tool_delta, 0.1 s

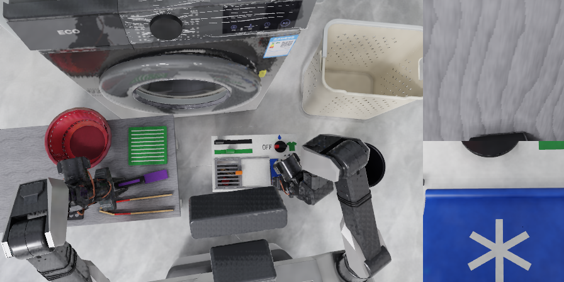R 249 1080 56, -1 98 18, 100 0 4, 9. L -265 984 39, 40 89 21, -21 -13 97, 20. Camera 1400, 0 99 17, 100 0 0

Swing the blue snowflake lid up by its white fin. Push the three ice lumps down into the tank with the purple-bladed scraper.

R528500477500496501491 L500500500500500500480
